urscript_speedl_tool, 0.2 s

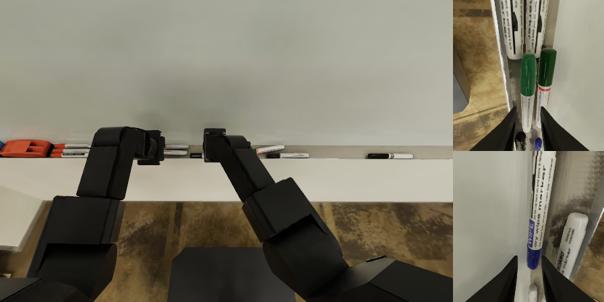R -42 587 360, -9 84 54, 0 54 -84, 27. L -215 584 334, 12 91 39, 0 -40 92, 27. Base. Camera 622, 0 87 50, 100 0 0

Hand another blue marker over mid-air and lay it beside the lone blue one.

speedl(in_tool([-0.021, -0.023, -0.063, -0.01, -0.09, -0.01]), a=5) # right
rq_move(144) # right
speedl(in_tool([-0.033, 0.021, -0.045, -0.05, -0.08, 0.05]), a=5) # left
rq_move(184) # left
set_base([0.000, 0.000, 0.00])
